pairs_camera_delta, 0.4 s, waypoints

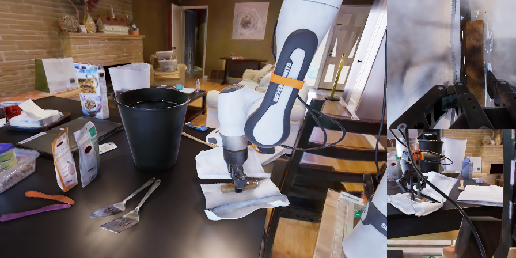R 148 197 707, 13 89 43, 18 40 -90, 29. Camera 481, 3 -91 -41

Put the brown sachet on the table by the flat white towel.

position x=+2 y=-135 z=-34 rotation rx=-2.5 ry=+3.9 rz=+1.4 grip=-29
